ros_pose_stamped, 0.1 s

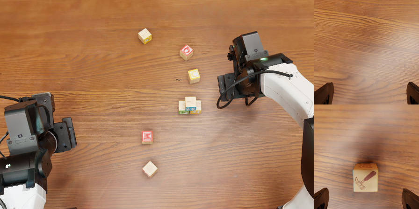R 368 -171 59, 25 3 -97, 13 -99 0, 72. L 236 292 153, 55 9 -83, 17 -99 0, 72. Camera 12 33 907, 35 2 -94, -1 -100 -2
right_pose: {position: {x: 0.3678, y: -0.1707, z: 0.0588}, orientation: {x: -0.990, y: -0.062, z: -0.128, w: 0.009}}
right_gripper: {position: 0.0717}
left_pose: {position: {x: 0.2359, y: 0.2915, z: 0.1526}, orientation: {x: -0.953, y: -0.081, z: -0.292, w: 0.025}}
left_gripper: {position: 0.0716}

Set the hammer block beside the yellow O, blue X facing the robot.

right_pose: {position: {x: 0.3692, y: -0.1699, z: 0.0426}, orientation: {x: -0.990, y: -0.063, z: -0.124, w: 0.008}}
right_gripper: {position: 0.0721}
left_gripper: {position: 0.0724}
